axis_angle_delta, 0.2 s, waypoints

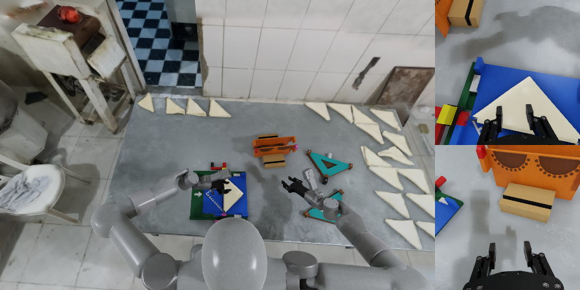R 424 -325 94, 71 47 -53, 50 -86 -10, 41. L 405 -11 76, 14 -72 -68, -98 -21 3, 35. Camera 14 45 1227, 49 -1 -87, -1 -100 0

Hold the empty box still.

right position: -1.1 -7.3 -0.8; rotation: -0.14 0.25 -0.96 16.8; gripper: 4.2
left position: -1.8 -3.6 -0.4; rotation: -0.19 -0.15 -0.97 11.5; gripper: 3.6
